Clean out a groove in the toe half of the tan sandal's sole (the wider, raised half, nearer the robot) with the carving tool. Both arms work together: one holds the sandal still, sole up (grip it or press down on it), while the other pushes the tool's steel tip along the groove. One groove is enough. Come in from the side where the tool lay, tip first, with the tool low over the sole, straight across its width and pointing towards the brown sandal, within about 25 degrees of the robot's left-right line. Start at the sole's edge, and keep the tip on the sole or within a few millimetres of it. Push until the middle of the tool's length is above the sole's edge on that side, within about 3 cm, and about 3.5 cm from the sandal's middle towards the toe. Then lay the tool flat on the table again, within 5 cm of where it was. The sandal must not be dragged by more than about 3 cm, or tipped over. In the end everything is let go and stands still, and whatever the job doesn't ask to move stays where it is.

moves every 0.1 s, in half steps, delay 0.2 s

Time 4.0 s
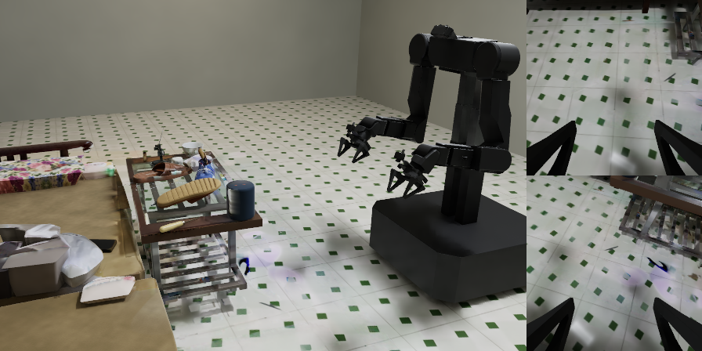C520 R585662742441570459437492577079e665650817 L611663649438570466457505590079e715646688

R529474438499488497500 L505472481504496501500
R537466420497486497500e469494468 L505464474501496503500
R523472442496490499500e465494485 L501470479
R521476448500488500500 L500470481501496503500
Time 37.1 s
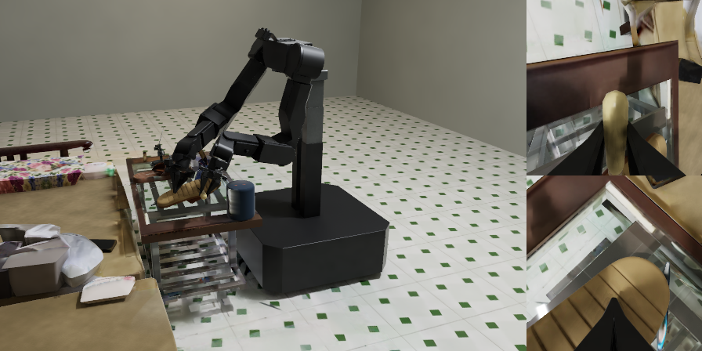C520 R414685709477585452410501544000e447627804 L442677682459586469412454487020e521653731

R499506502 L495508538
R499506502 L497512537
R499506502 L500514534
R499506502 L506516525e509504505
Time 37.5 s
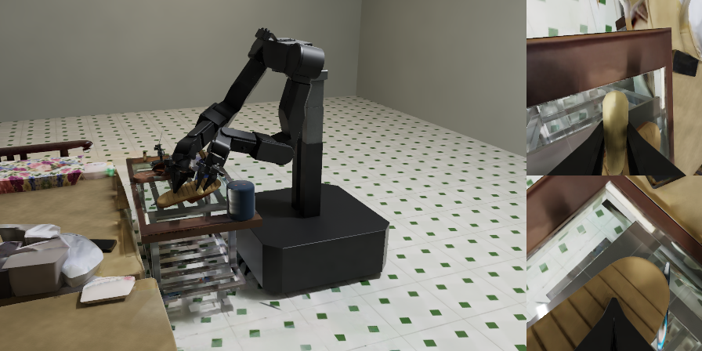C520 R414685709477585452410501544000e447627804 L439675688457585470413453489020e520653733

R499506502 L504516529e509504503
R499506502 L501516526
R499506502 L504514518
R499506502 L505516521
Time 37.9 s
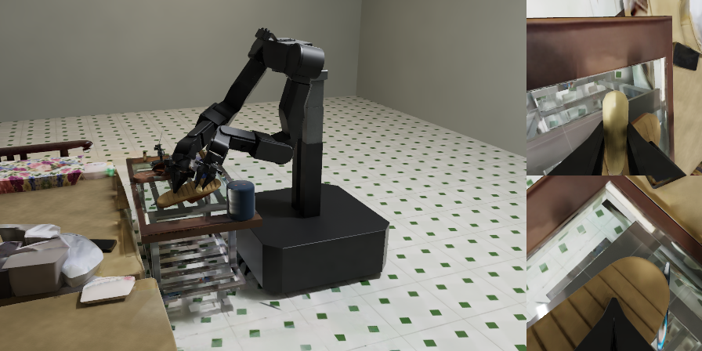C520 R414685709477585452410501544000e447627804 L438675691458585469413453489020e519653734

R499506502 L502516529
R499506502 L503516527
R499506502 L506516519e509504499
R499506502 L509516512e510504495
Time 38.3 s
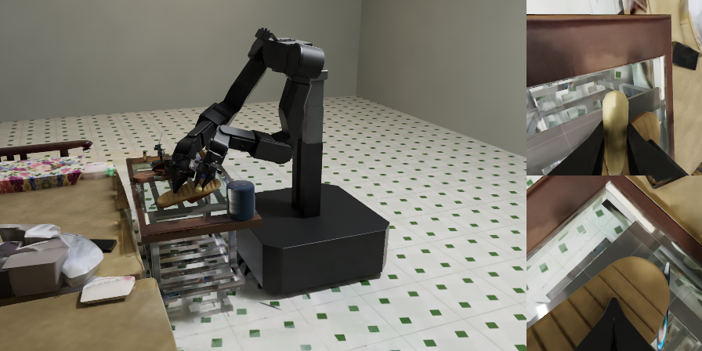C520 R414685709477585452410501544000e447627804 L437676693458585469413453489020e519653735

R499506502 L508514507
R499506502 L513514498
R499506502 L513514498
R499506502 L511512498
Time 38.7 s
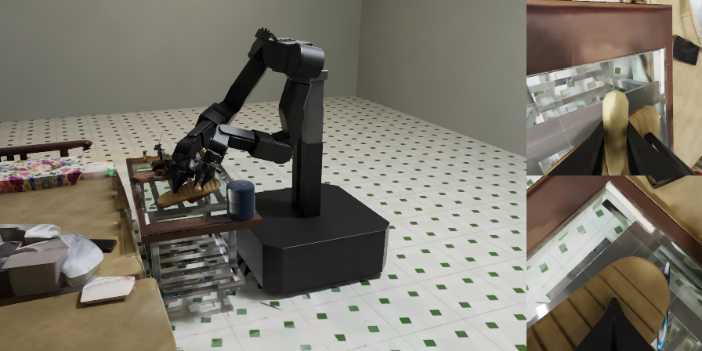C520 R414685709477585452410501544000e447627804 L437676696457586471413453489020e519653736

R499506502 L506506496
R499506502 L501504498
R499506502
R499506502 L499504502
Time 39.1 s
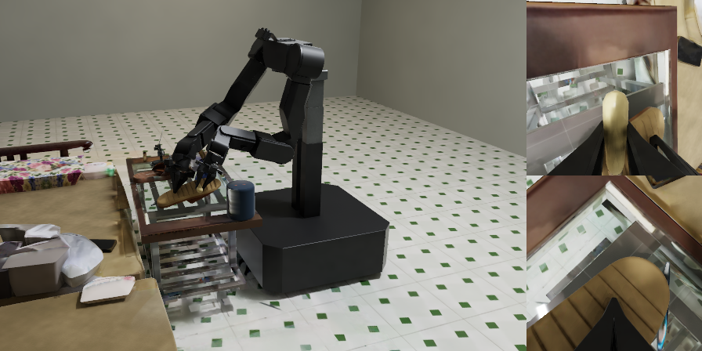C520 R414685709477585452410501544000e447627804 L438677695458586470412454489020e520653735

R499506502
R499506502
R499506502
R499506502
R499506502
R499506502 L494490487499506496490
R499506502 L488476474498514493490
R499506502 L478468439490524488490
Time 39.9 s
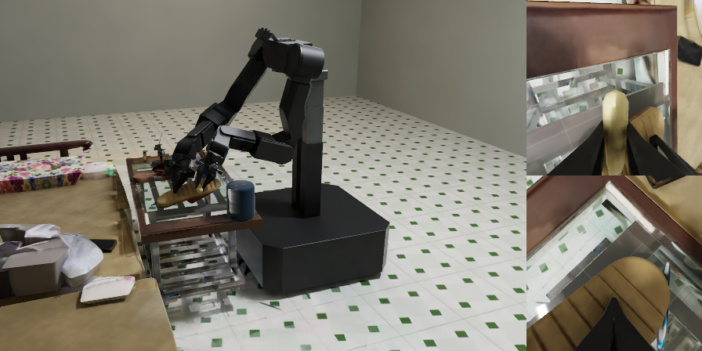C520 R414685709477585452410501544000e447627804 L438678697459587474412455488020e520652730

R499506502 L461468426490530486490
R499506502 L460480424490532481490
R499506502 L463492431492532480490e466462413
R499506502 L465500438494532481490e465462432
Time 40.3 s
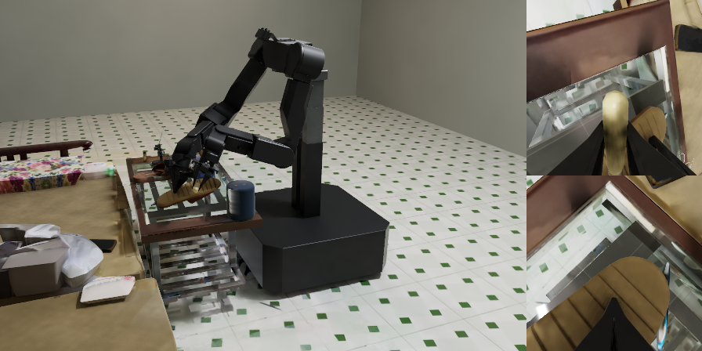C520 R414685709477585452410501544000e447627804 L434673686462590480407463508020e518648712

R499506502 L467504443497528480490
R499506502 L468502442495530479490
R499506502 L468498435494528481490
R499506502 L469510446496528482490
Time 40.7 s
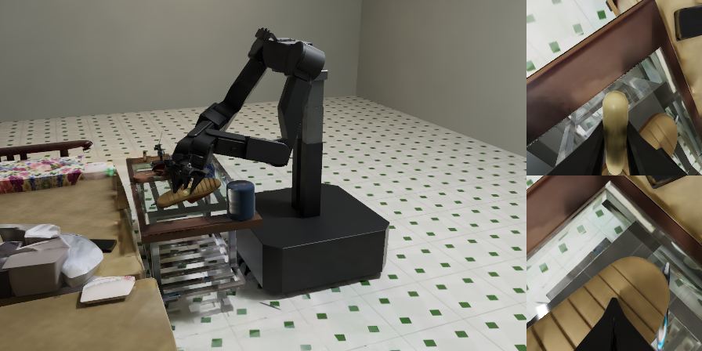C520 R414685709477585452410501544000e447627804 L428674677470594486408475532020e512641698

R499506502 L469522450497530480490
R499506502 L475534453497530478490e459448453
R499506502 L478538449497528478490e456446456
R499506502 L482544444493528478490
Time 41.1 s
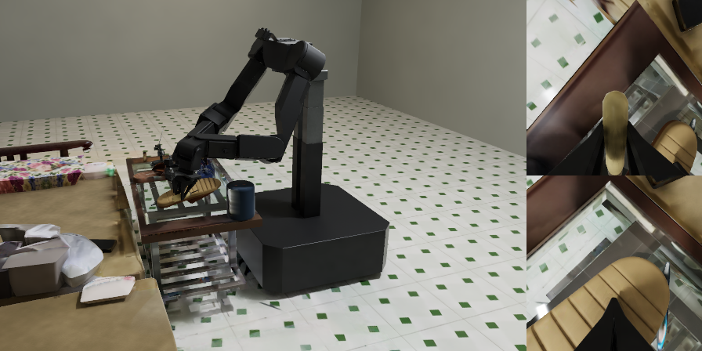C520 R414685709477585452410501544000e447627804 L422678671479597493416485553020e506632689

R499506502 L481550453497526480490
R499506502 L491534471499512485490
R499506502 L495530479498506487490
R499506502 L487530489499512491490
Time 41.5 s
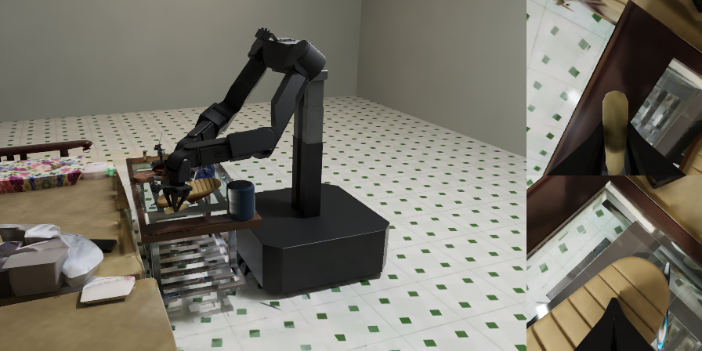C520 R414685709477585452410501544000e447627804 L420686661489599493426497567020e499624684

R499506502 L484530490501512492490
R499506502 L484518498500508494490
R499506502 L489516502
R499506502 L487514506
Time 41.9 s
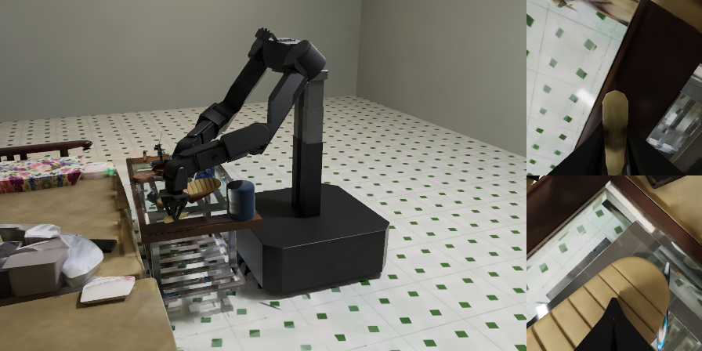C520 R414685709477585452410501544000e447627804 L420692659494600493431501573020e495621684

R499506502 L486512510
R499506502 L486510510
R499506502 L482502508
R499506502 L483502507
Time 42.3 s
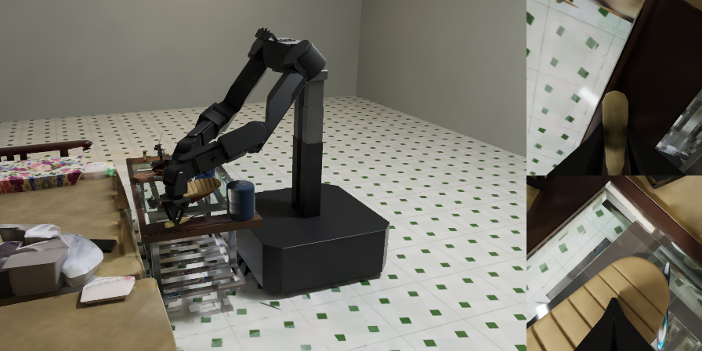C520 R414685709477585452410501544000e447627804 L421696658495600492432502573020e492620685

R499506502 L483504507
R499506502 L485504507
R499506502 L484498509
R499506502 L486496510
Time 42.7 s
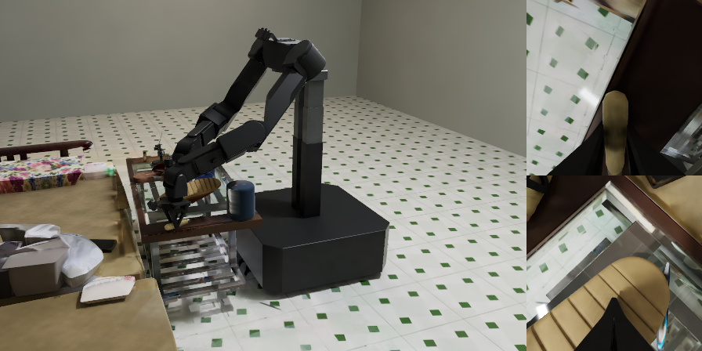C520 R414685709477585452410501544000e447627804 L420698658494599492432502573020e491619686

R499506502 L486496510
R499506502 L486496510
R499506502 L486496510
R499506502 L488496509
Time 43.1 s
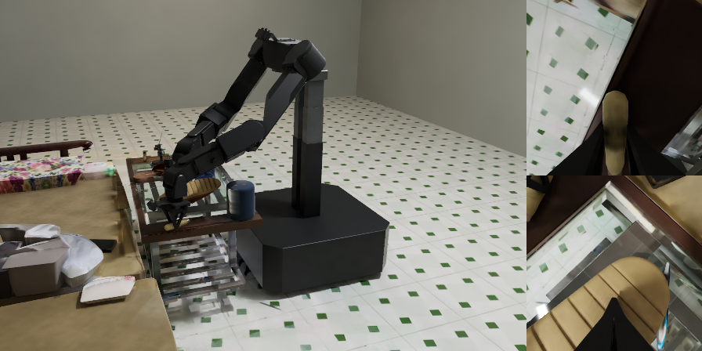C520 R414685709477585452410501544000e447627804 L420698658495600492432502573020e490619686

R499506502 L492498505
R499506502 L494498498
R499506502 L496498499
R499506502
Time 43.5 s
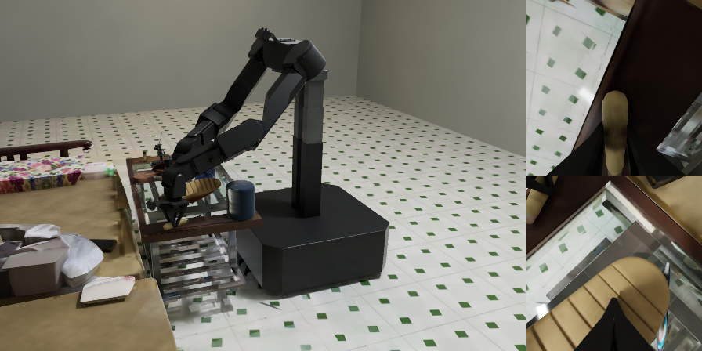C520 R414685709477585452410501544000e447627804 L419697659494600492432502573020e489618686

R499506502
R499506502
R493496495 L499506502
R487484489 L500508500
R488460491 L499508502502500501523
R493438489 L502504501500498500523
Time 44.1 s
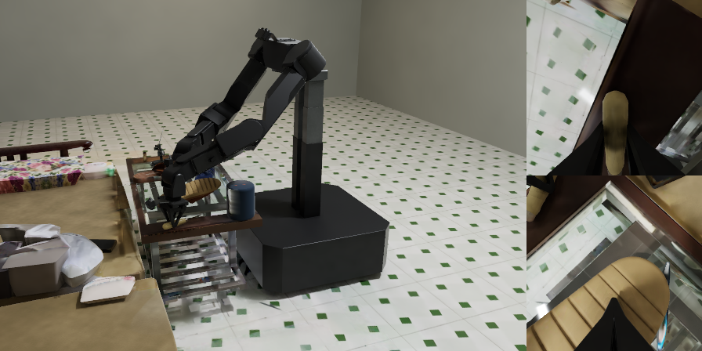C520 R413685709478585453410501544000e446627805 L418697659494600492432502573020e489618686

R505414487492498504540 L501488498500498500539
R512396485488496504540 L501474498500502500522
R522390487483496505540 L498448495494502511521
R525396494483500505540 L507436488490500516512
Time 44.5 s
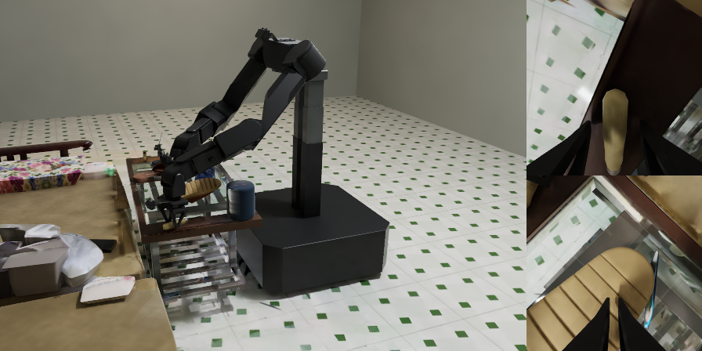C520 R412679714478589459412499547029e444626808 L416694661493600494432500573058e491619686

R526412503483504507538e496510535 L524436485488502521517
R533436503483506505524e504516531 L523438489487502523511
R539454503488502504507 L521444495488504521507
R538462495489500502500 L518460498492504516500
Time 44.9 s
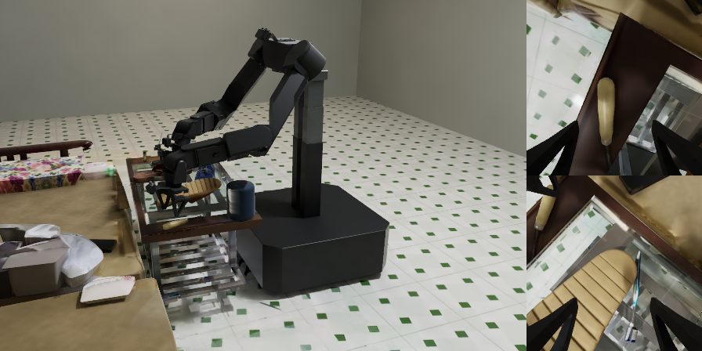C520 R412665719472586457415499553079e443627815 L417682661481598489432495573078e500624683

R534464495488500504500 L521470495491502514500
R524464498488500504500 L527480491491498512500
R526468499489500502500 L531488492493500508500
R523470495490500503500 L527490491494500506500
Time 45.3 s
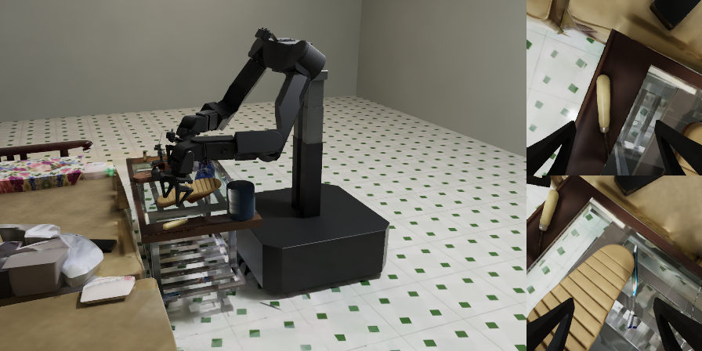C520 R416662722469584456417499556079e444630819 L419674663471595487433490574079e508627681

R522468491490500503500 L523490489494498506500
R520468490490500503500 L523490489494498506500
R522472493490500503500 L525494490494500506500
R521472495490500503500 L526494488492500505500
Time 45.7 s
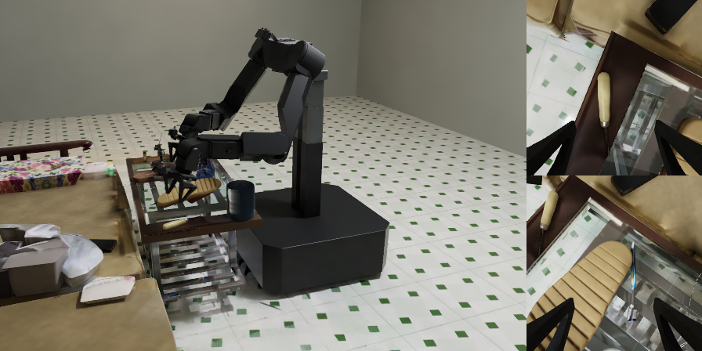C520 R417661725467583456419499558079e445631821 L420672664466593486434487574079e513629681

R520476492491498501500 L524498485495498502500e526500486
R516478485491496501500 L518502485e517496487
R514478484491496501500 L516504486
R512480483493498502500 L512506491
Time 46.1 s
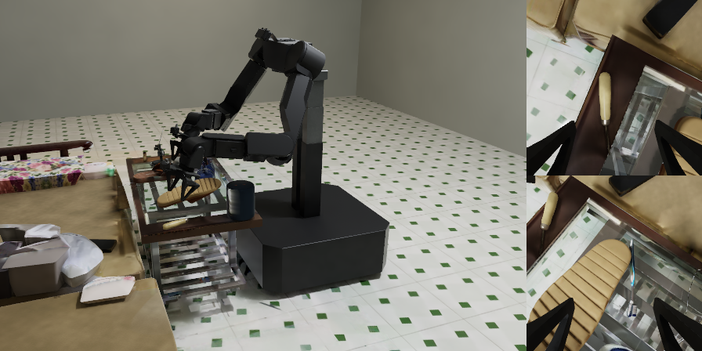C520 R418660726466583455420499559079e446632823 L422670663463591484434486574079e516630680

R512480483493498502500 L510506495
R515480482493496502500 L510506495
R514482484494496500500 L511506493
R509488488 L511508493
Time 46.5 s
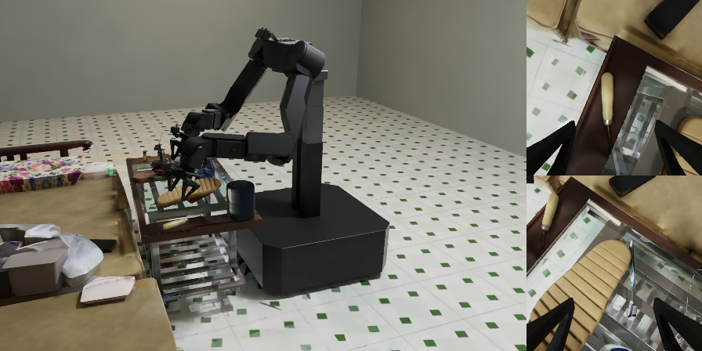C520 R418659726466582455419499559079e446632823 L422670663463591483434487574079e517629680

R507494492 L508508496
R505496491 L502504501
R505496493
hold
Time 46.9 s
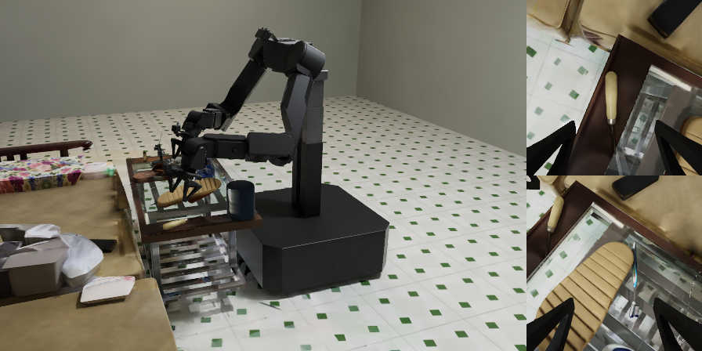C520 R419658725466582453419500558079e446632822 L424670662464592483434487574079e517629679

hold
hold
hold
hold
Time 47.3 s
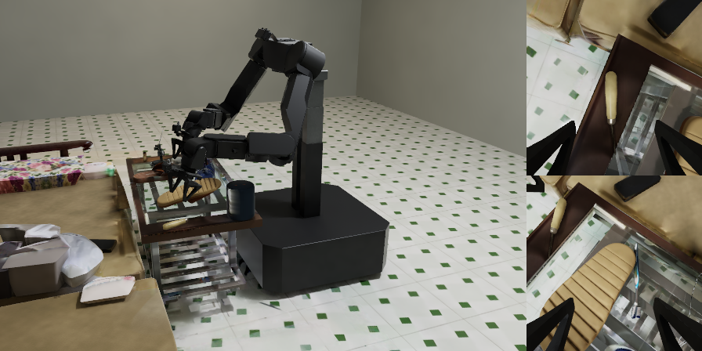C520 R420657724466581453419500558079e446632822 L424670663464592483434487574079e517629679

hold
hold
hold
hold
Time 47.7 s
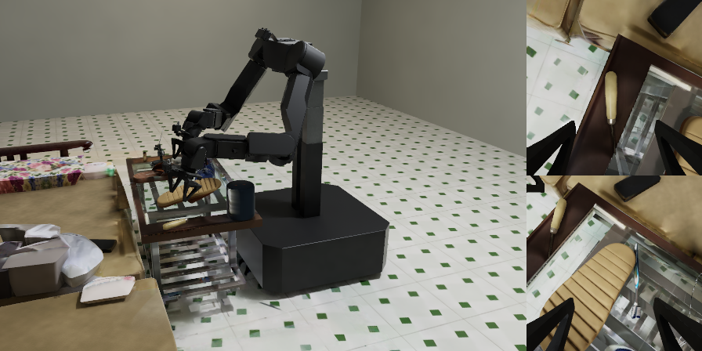C520 R420657724466581453419500558079e446632822 L424670663464592483434487574079e517629679

hold
hold
hold
hold
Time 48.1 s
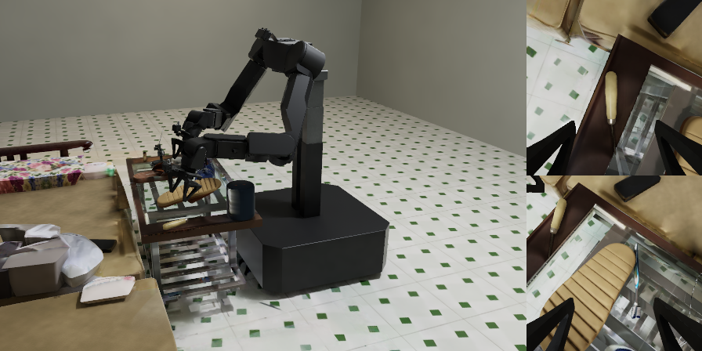C520 R420657724466581453419500558079e446632822 L424670663464592483434488574079e517629679

hold
hold
hold
hold
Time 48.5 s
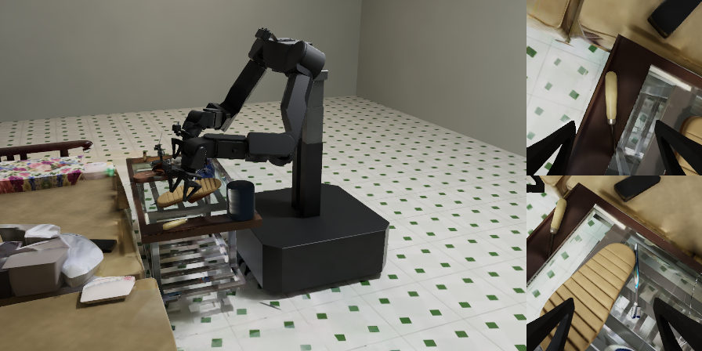C520 R420657724466581453419500558079e446632822 L424670663464592483434488574079e517629679

done
